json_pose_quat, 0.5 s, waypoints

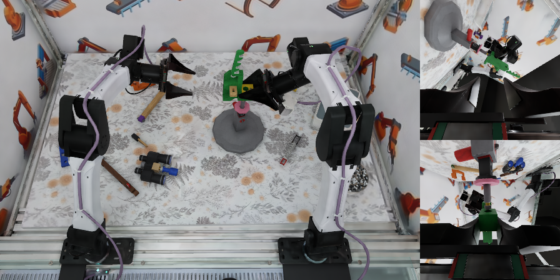R 404 -106 219, -5 82 -57, -100 -2 5, 35. L 444 51 211, 1 -98 -20, 52 -17 84, 59. Camera -177 -3 948, 50 -1 -87, 0 -100 1
{"right": {"position": [0.404, -0.106, 0.219], "rotation": [0.307, -0.625, 0.627, 0.349], "gripper": 0.035}, "left": {"position": [0.444, 0.051, 0.211], "rotation": [0.611, 0.745, 0.210, -0.166], "gripper": 0.059}}

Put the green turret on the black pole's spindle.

{"right": {"position": [0.405, -0.106, 0.214], "rotation": [0.308, -0.626, 0.626, 0.349], "gripper": 0.000}, "left": {"gripper": 0.060}}
